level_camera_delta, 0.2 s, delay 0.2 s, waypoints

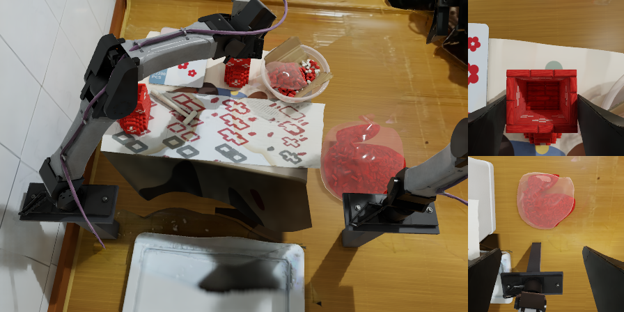R 450 563 519, 2 88 48, 100 -1 -3, 87. L 21 769 673, 6 62 78, 99 3 -10, 70. Camera 868, 1 91 41, 100 -1 0

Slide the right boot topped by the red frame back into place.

R500500500500500500500 L507500498502496498489
